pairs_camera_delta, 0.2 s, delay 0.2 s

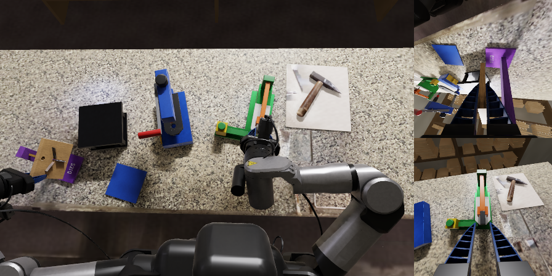R 181 -18 937, 18 -48 86, 98 19 -9, 32. L -558 124 921, 30 -8 95, -94 -20 28, 14. Camera 1083, -4 -28 -96

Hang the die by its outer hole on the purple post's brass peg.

R: position x=+0 y=+0 z=+0 rotation rx=+0.0 ry=-0.1 rz=+0.0 grip=+1 | L: position x=-5 y=-1 z=+3 rotation rx=+0.0 ry=-1.4 rz=+0.3 grip=-14
